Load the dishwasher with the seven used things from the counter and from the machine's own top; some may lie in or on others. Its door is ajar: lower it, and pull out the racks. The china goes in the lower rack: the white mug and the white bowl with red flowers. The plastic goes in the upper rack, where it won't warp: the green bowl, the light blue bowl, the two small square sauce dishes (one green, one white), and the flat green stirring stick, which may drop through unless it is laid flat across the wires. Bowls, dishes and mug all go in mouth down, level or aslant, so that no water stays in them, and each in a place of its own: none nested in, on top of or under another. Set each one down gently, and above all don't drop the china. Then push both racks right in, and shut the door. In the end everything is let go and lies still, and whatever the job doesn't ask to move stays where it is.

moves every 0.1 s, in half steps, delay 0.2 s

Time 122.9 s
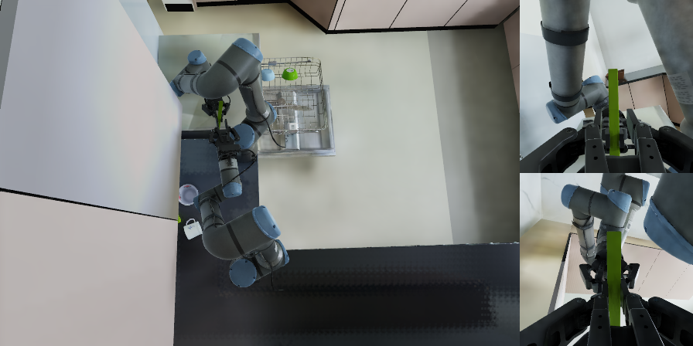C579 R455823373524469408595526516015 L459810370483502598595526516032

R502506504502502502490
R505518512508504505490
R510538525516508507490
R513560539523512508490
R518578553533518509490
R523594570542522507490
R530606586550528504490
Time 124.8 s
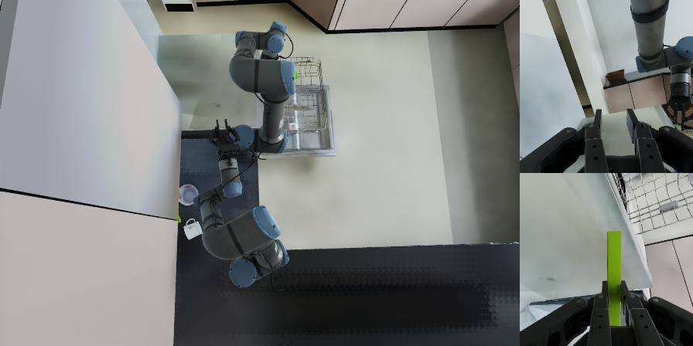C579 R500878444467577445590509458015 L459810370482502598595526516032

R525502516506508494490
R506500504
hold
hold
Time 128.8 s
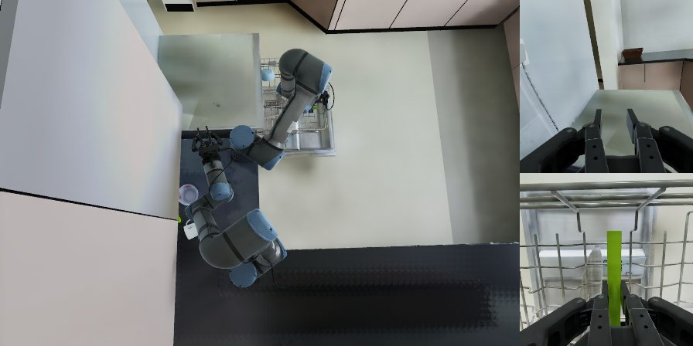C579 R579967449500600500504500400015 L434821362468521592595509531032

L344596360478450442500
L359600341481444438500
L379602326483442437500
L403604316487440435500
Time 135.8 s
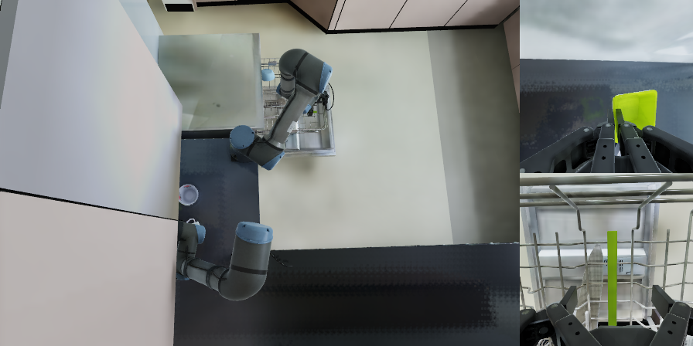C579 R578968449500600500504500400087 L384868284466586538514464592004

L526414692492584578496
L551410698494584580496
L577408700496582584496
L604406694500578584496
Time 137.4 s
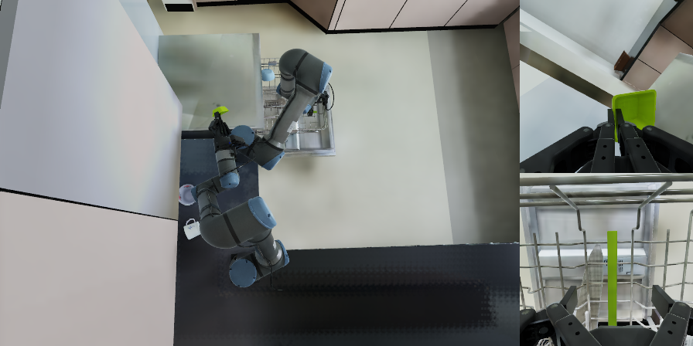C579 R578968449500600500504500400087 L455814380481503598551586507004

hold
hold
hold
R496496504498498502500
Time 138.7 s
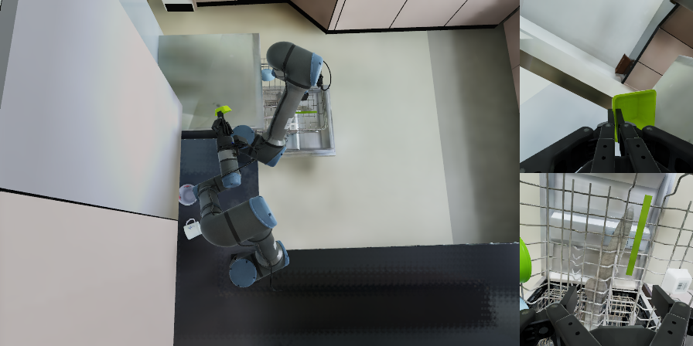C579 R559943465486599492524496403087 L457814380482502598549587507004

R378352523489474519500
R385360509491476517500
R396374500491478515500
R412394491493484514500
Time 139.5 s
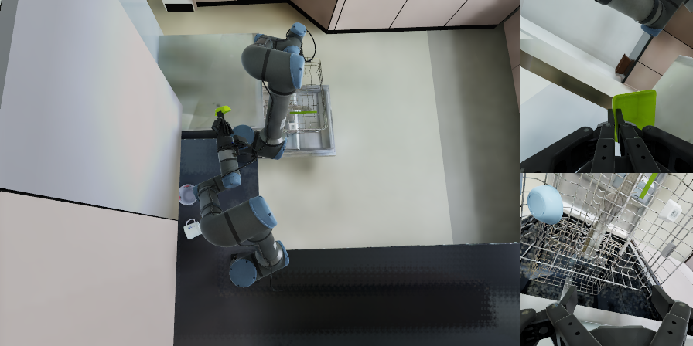C579 R522898470470592475549492413087 L457814380482502598549587507004

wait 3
R492498499
R474490494496494502500
R445478486490488503500
R416462476483480507500
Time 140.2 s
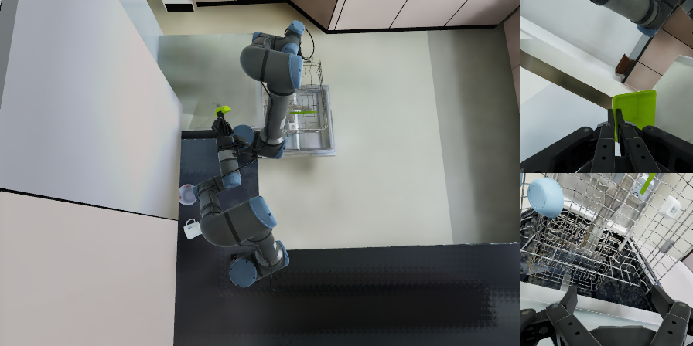C579 R520896470470591473551492414087 L457814380482502598549587507004

R392448466481476509500
R377436451477470508500
R367424434473466508500
R362414415467464506500
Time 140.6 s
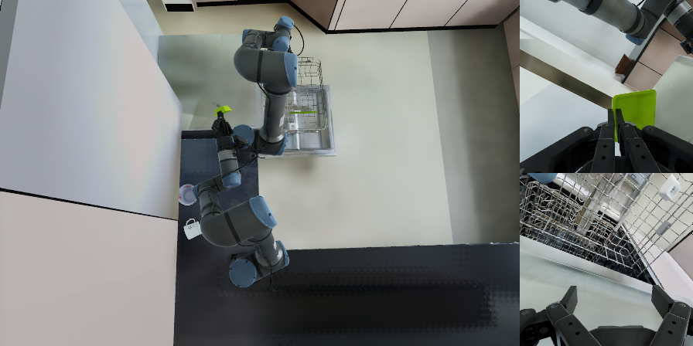C579 R504889465470587460561486422087 L457814380482502598549587507004

R363404400465462505500
R370394388464460503500
R381386375464458501500
R398380368462458497500
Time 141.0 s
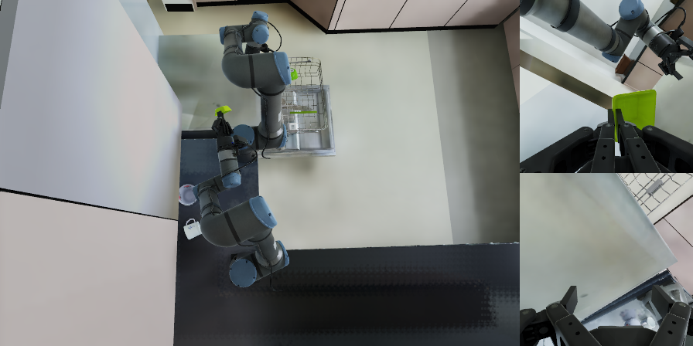C579 R479873449479575438578474443087 L457814380482502598549587507004

R414378361462458495500
R434378363462460493500
R452378366467462491500
R469382375469466490500
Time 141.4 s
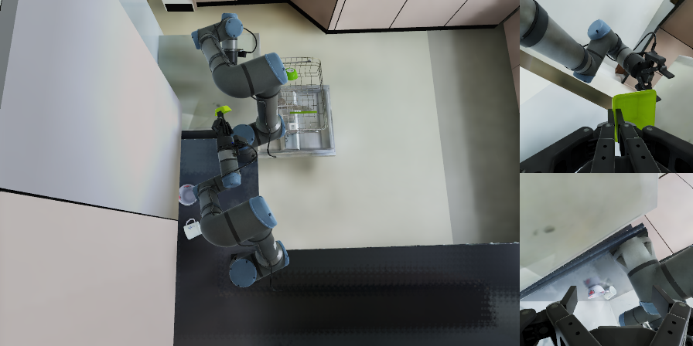C579 R461851424499558418589463473087 L457814380482502598549587507004

R482390386473468488500
R491402401475472488500
R498414418479474488500
R503428434483480491500
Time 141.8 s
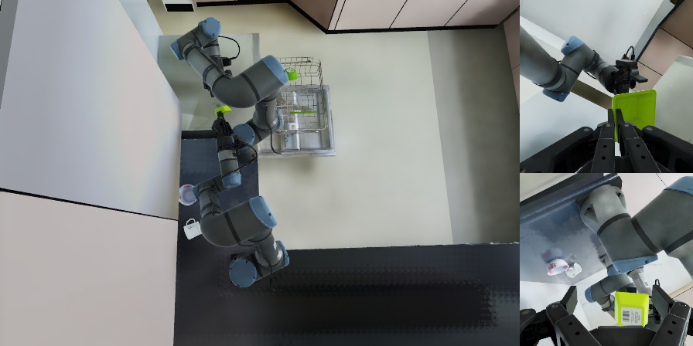C579 R456830402521540411589454501087 L457814380482502598549587507004

R506446452488484493500
R504468472494492496500
R501486488
R500496498
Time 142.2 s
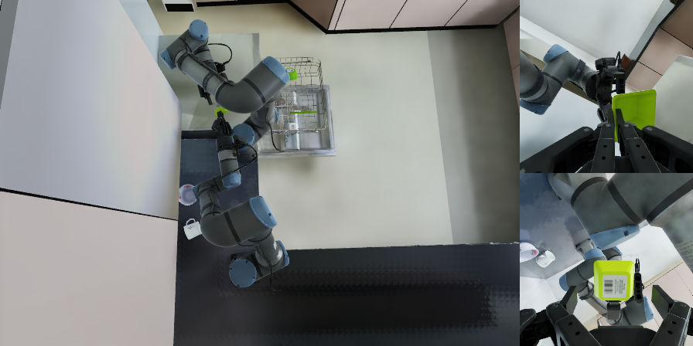C579 R456817390534529411585450516087 L457814380482502598549587507004

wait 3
R503504492
R505508484498500498500
R508510479498500496500
R505508482
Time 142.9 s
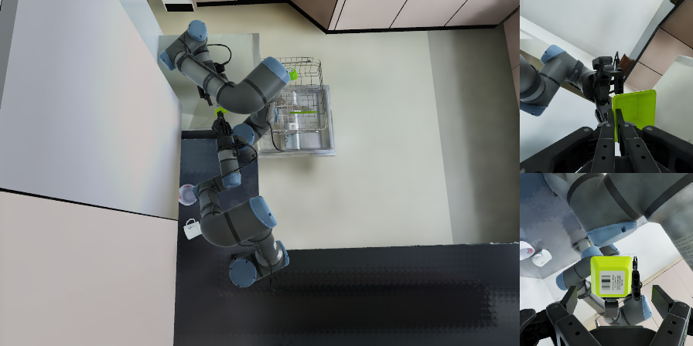C579 R457817389535529411584449517087 L457814380482502598549587507004

R505508484
R505506484
R505506484
R505504486
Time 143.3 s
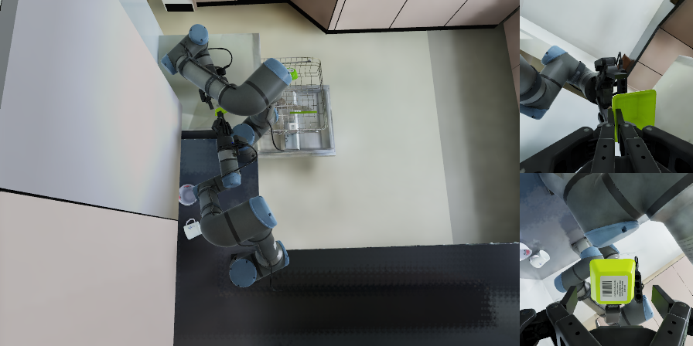C579 R458818386536527411584448517087 L457814380482502598549587507004

R505506488
R505504488
R503504488
R503504490
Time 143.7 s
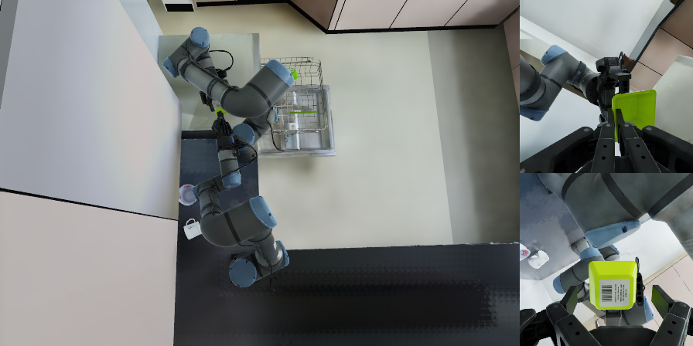C579 R459819383536527411584448517087 L457814380482502598549587507004

R503504492
R503504492
R503502492
R502502494
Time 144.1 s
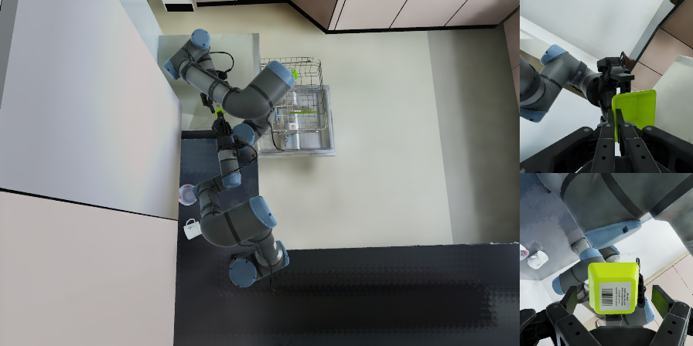C579 R459819382536527411584448517087 L457814380482502598549587507004

R502502494
R502504494
R502504494
R502504494
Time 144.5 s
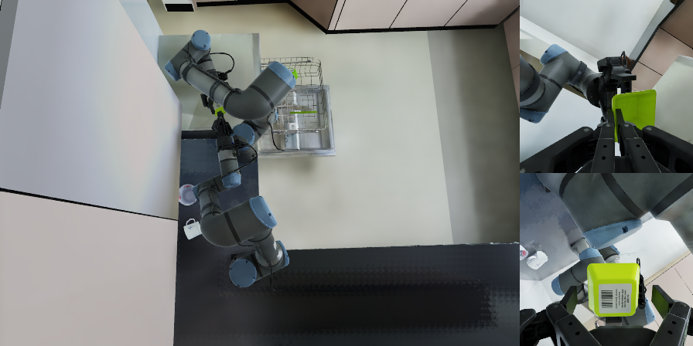C579 R460819381536527411584448517087 L457814380482502598549587507004

R502502494
R500502496
R500502496
R500502496
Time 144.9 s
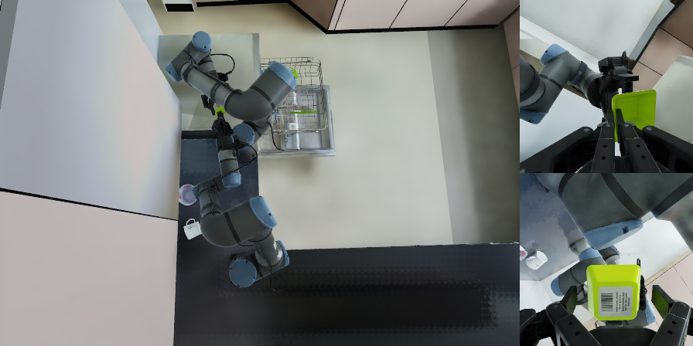C579 R460820380536527411584448517087 L457814380482502598549587507004

R502502494
R502502496
hold
hold
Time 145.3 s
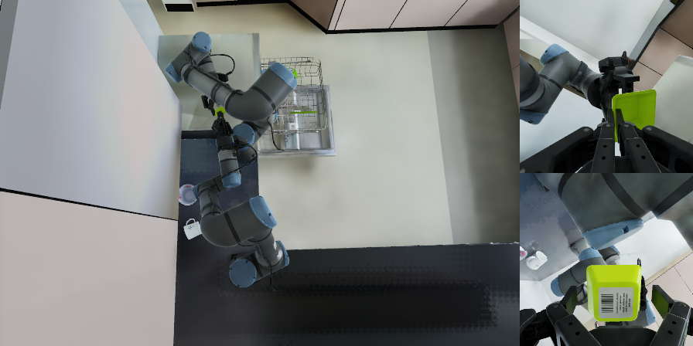C579 R460820379536527411584448517087 L457814380482502598549587507004

R500502498500500500460
R500502498500500500460
R500500498500500500460
R500500500500500500460
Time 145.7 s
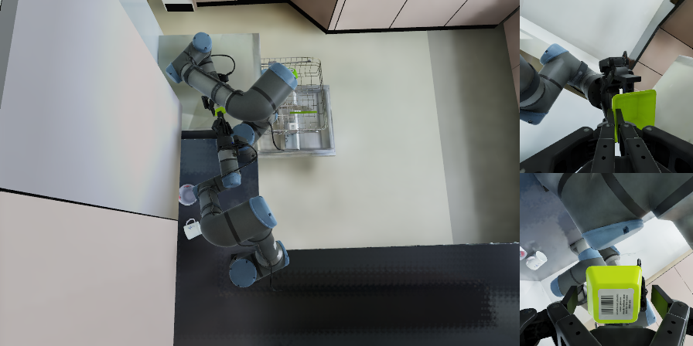C579 R460820379536527411584448517078 L457814380482502598549587507004

R500500500500498500460
R500498500500498500460
R500498500500500500460
hold
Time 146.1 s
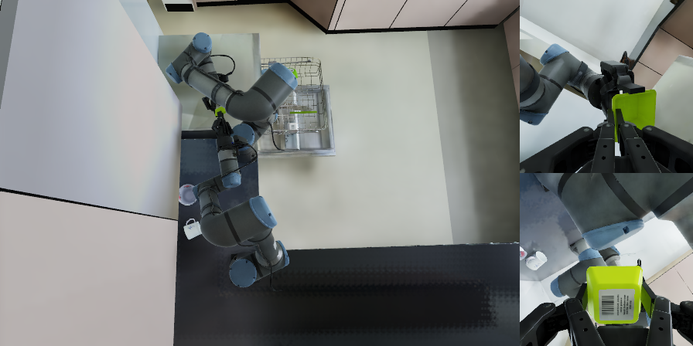C579 R460820379536528411584448518064 L457814380482502598549587507004

hold
hold
hold
L500502500500500500528
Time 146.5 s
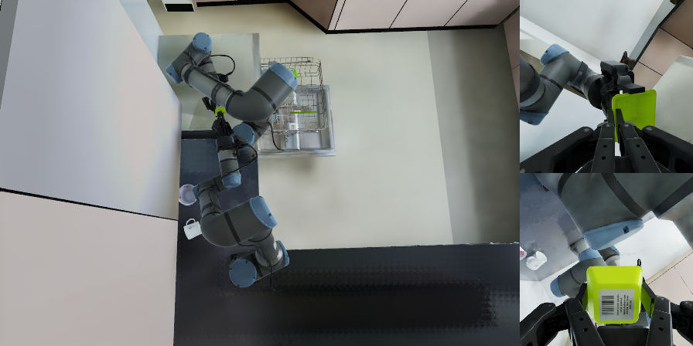C579 R460820379536527411584448517063 L457813380482502598549587507004

L500502500500500500528
L500502500500500500528
L500502498500500500516
L503502488
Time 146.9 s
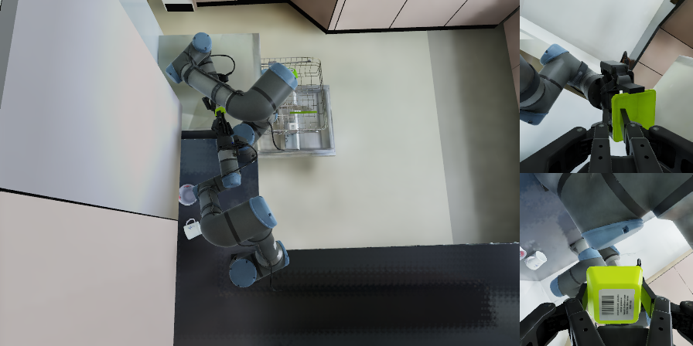C579 R460820379536527411584448517064 L457813380482502598549587508022

L503500482
L503498482
L501494484
L503496482
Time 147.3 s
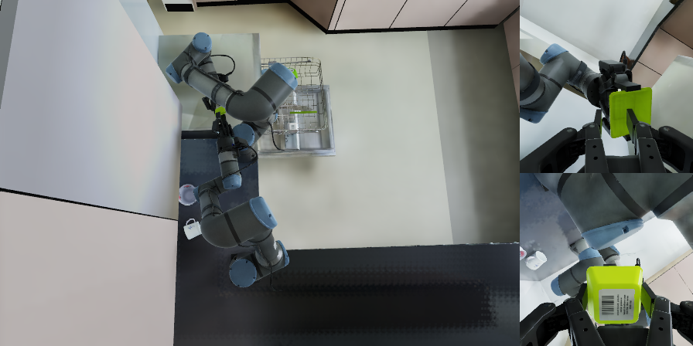C579 R460820379536527411584448517064 L457814378482502598549587507032

L503494482
L503496484
L501494486
L501496486
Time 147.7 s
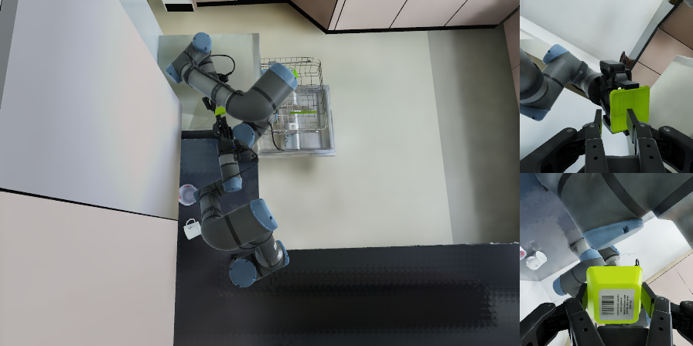C579 R460820379536528411584448517064 L458814375482502598549587507032

L501496488
L501496492
L503488488
L503482480
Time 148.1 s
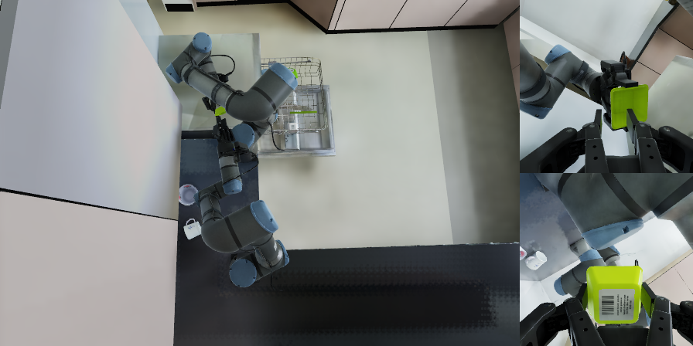C579 R460820379536528411584448517064 L458813373482502598549587507032

L504480476
L503488486
L502494494
hold
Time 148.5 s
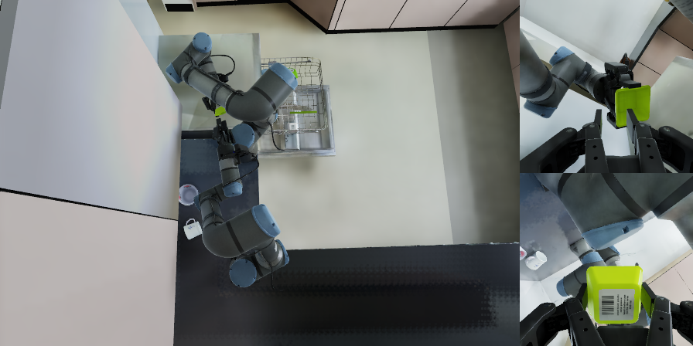C579 R460820379536528411584448517064 L458811370482502598549587507032

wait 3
R498504504
R493516514502504506490
R486532527505508514490
R481548543508514523490
R478562556510516529490
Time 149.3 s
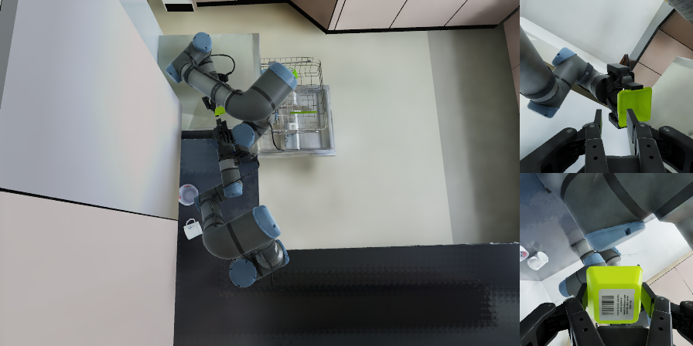C579 R460821379535528411584449517064 L459810369482502598549587508032

R479576573514520533490
R481586589517522537490
R488594603523524540490
R497600618527524542490
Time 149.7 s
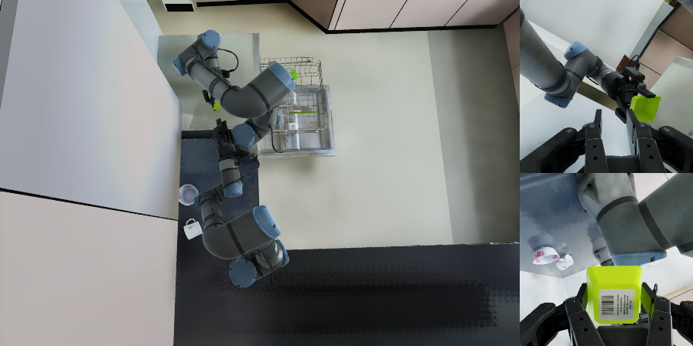C579 R456833391517541410594466503064 L459810369482502598549587508032

R510604629531524542490
R526606638535524541490
R543604644539524537490
R561600645544524533490
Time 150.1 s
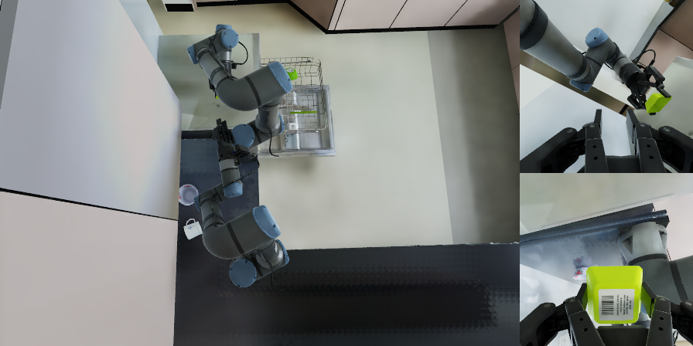C579 R456852413491557419599493484064 L459810369482502598549587508032

R580596642546522530490
R596590636548522526490
R609584624549520520490
R620576611547518516490
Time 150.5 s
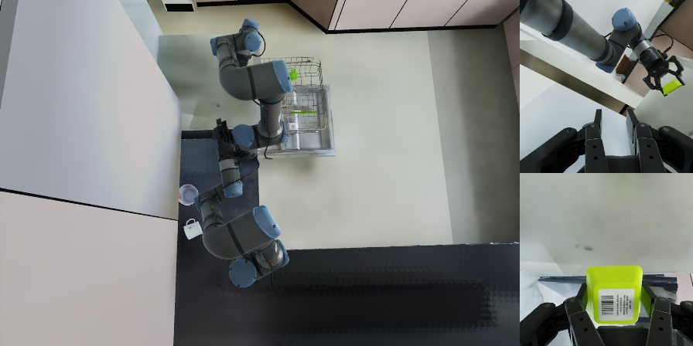C579 R467870440466573441594521472064 L459810369482502598549587508032

R623568595545516509490
R624558580542514505490
R618548563538512503490
R607542546532510500490
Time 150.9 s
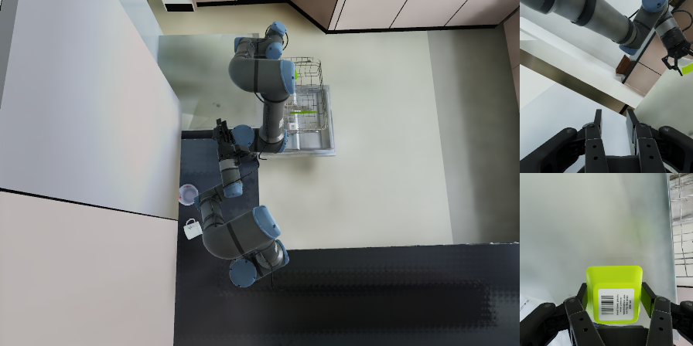C579 R489883460454583469588538471064 L459810369482502598549587508032

R590532535526508498490
R566524523518506497490
R541516511510504499490
R518508503
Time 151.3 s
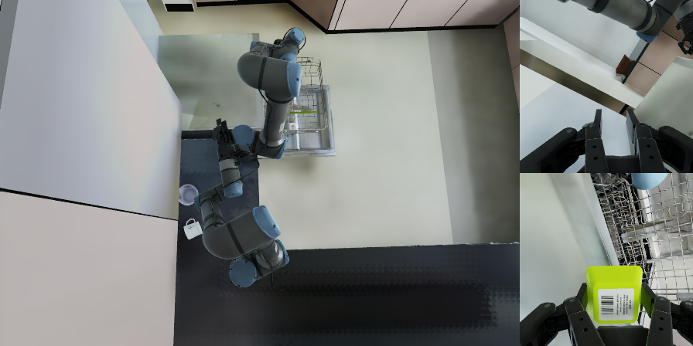C579 R508890469453588490586543473064 L459810369482502598549587508032

R504502500
hold
hold
hold
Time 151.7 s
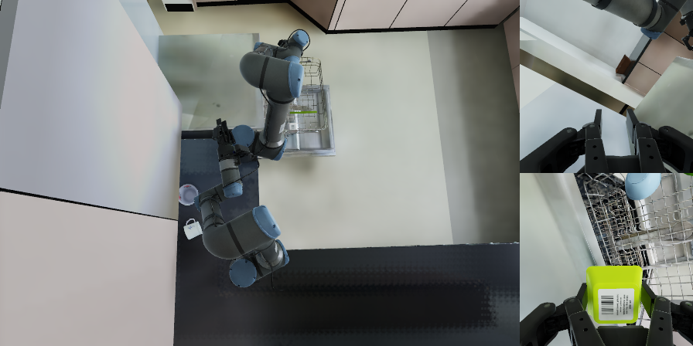C579 R512891470453588493586544474064 L459810369482502598549587508032

R506510498
R530536498504496496490
R564572497509494491490
R601606490513490483490
R626634475516488479490
R643654459516486475490
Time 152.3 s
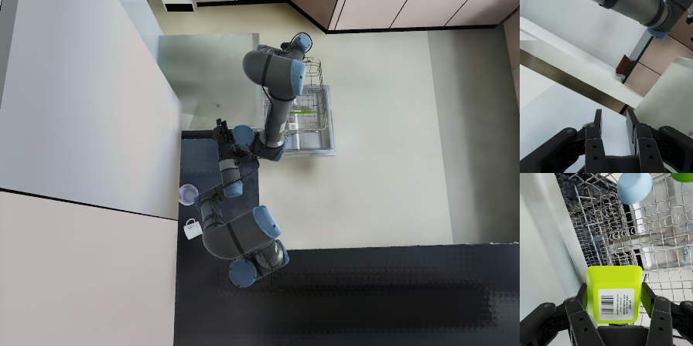C579 R519899469456590495588542477064 L459810369482502598549587508032

R653666437514484473490
R653668415512484469490
R646662395508484469490
R631652381506484470490
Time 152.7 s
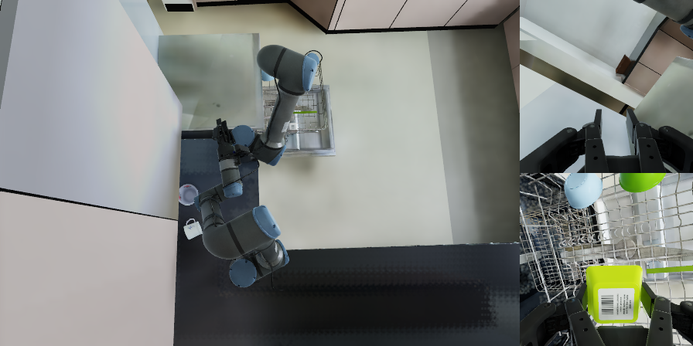C579 R545927461471596501595529489064 L459810369482502598549587508032

R616636374502486472490
R593616377500486474490
R570592389498490478490
R549568411497492484490
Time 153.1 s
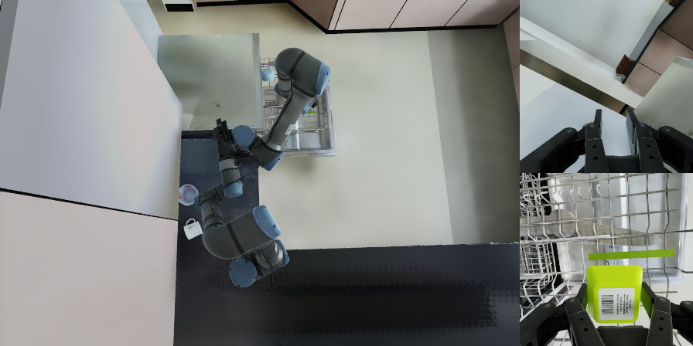C579 R568954440490599503599510500064 L459810369482502598549587508032

R528542442499496490490
R512518473
R502504494
hold
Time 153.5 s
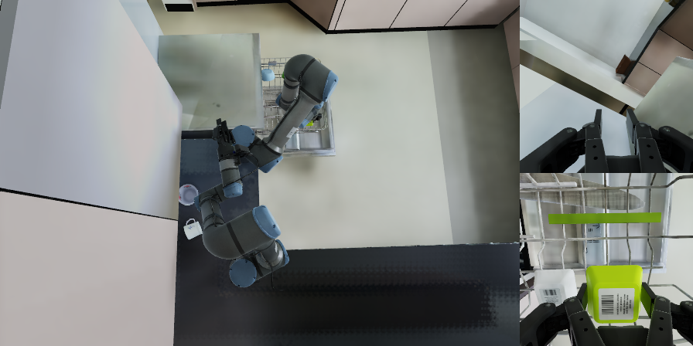C579 R577965425499600502600501504064 L459810369482502598549587508032

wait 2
R500508500
R500518500
R500528502
R502532502
R502524502500500498490
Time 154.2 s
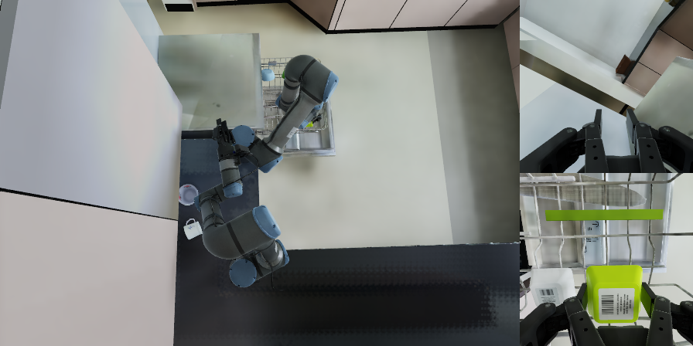C579 R577967425499600501600501504064 L459810369482502598549587508032

R502520500
R500520500
R500524500
R500524502
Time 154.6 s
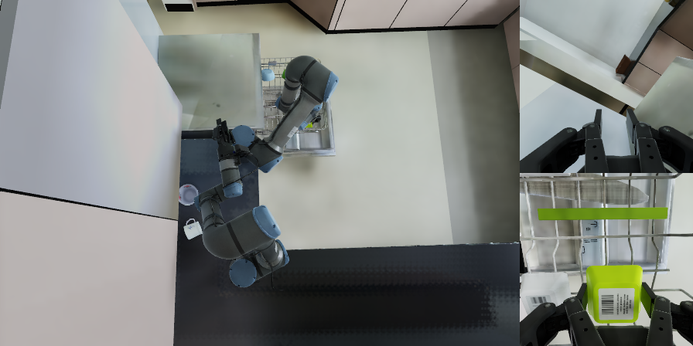C579 R577972425500600501600500504064 L459810369482502598549587508032

R500518502
R500514500
R502508500
R502506500
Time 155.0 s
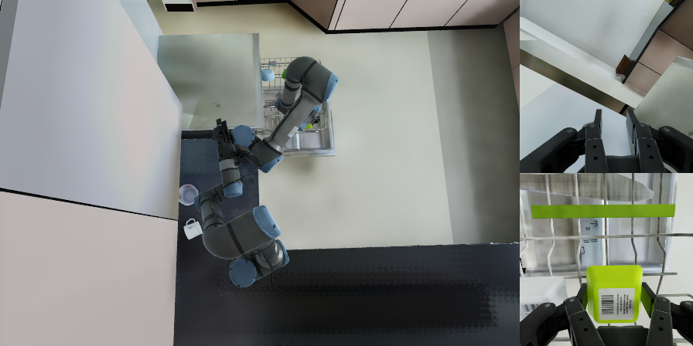C579 R577976425500600501600500504064 L459810369482502598549587508032

R502504500502500500515
R502504500502500500515
R500502502500500500515
R500500502500500500509
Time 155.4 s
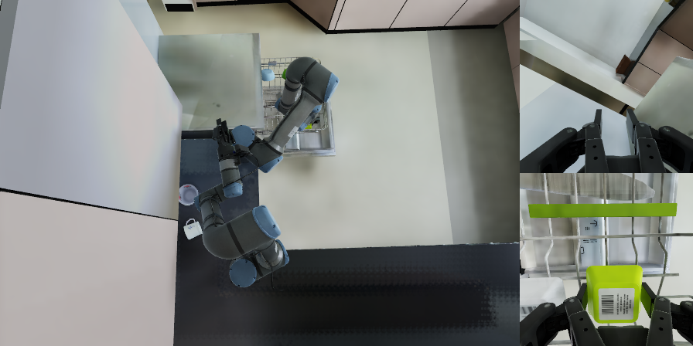C579 R577977425500600502600500504066 L459810369482502598549587508032

hold
hold
R502490500
R502480500
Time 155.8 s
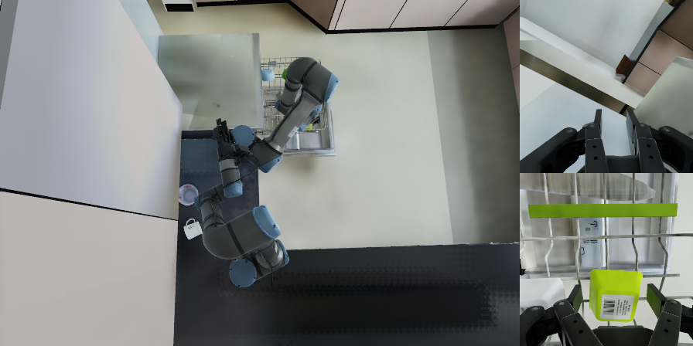C579 R577977425500600502600500504078 L459810369482502598549587508032

R500470500
R500468500
R500468500
R500466500500500500460
